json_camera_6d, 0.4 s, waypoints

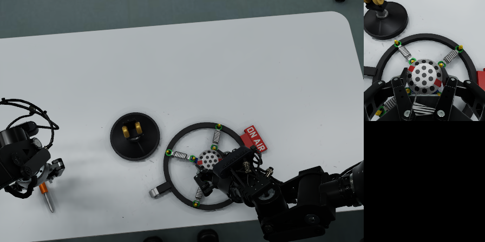R 68 100 1008, -40 -28 87, 82 -53 21, 63. L -352 154 1001, -16 35 92, 89 -35 29, 44. Camera 1044, 0 -29 -96
{"right": {"position": [0.068, 0.100, 1.008], "rotation": [-0.403, -0.802, -0.440, 0.821, -0.529, 0.213], "gripper": 0.063}, "left": {"position": [-0.352, 0.154, 1.001], "rotation": [-0.425, -0.867, 0.261, 0.892, -0.352, 0.285], "gripper": 0.044}}

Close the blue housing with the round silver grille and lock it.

{"right": {"position": [0.072, 0.102, 1.010], "rotation": [-0.372, -0.827, -0.421, 0.844, -0.490, 0.216], "gripper": 0.023}, "left": {"position": [-0.352, 0.154, 1.001], "rotation": [-0.425, -0.867, 0.259, 0.892, -0.351, 0.285], "gripper": 0.043}}
